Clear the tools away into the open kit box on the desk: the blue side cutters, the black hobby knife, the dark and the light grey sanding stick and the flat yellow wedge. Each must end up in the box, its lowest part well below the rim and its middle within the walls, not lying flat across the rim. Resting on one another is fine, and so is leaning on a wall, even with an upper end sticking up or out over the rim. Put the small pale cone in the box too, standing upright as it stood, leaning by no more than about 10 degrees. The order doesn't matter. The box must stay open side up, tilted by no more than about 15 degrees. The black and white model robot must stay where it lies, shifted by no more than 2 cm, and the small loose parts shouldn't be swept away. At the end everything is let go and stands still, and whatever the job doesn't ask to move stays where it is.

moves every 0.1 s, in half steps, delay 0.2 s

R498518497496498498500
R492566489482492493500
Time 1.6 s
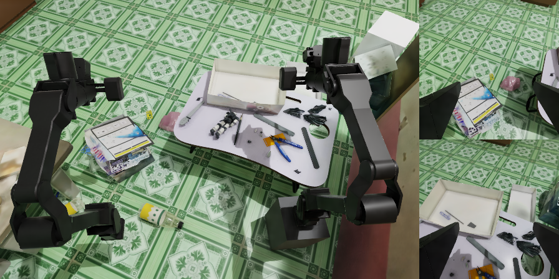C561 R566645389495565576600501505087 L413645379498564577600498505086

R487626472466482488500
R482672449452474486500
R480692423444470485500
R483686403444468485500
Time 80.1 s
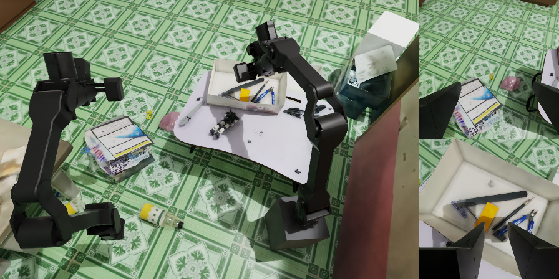C561 R537676419487587548596500527026 L413645379498564577600498504086

done
